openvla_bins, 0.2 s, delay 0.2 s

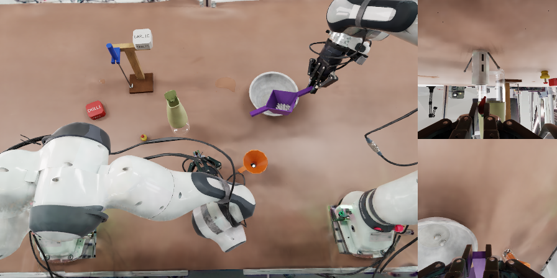R 368 -181 990, -27 72 64, 32 69 -64, 19. L -43 58 1004, -34 -71 62, -93 34 -11, 9. Camera 1055, -1 -33 -94

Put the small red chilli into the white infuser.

131 120 139 147 123 140 0 128 127 132 127 128 128 25
